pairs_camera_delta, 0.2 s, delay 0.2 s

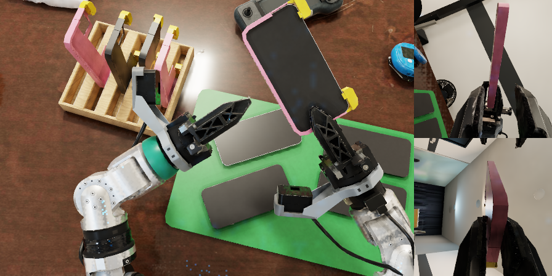R 137 -30 516, -54 -84 -11, -7 18 -98, 11. L 44 -39 514, 84 -52 -16, -7 18 -98, 34. Camera 705, 0 -32 -95

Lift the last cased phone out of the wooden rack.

R: grip=-11 | L: position x=+17 y=-10 z=+1 rotation rx=-0.1 ry=-0.4 rz=-0.1 grip=+1
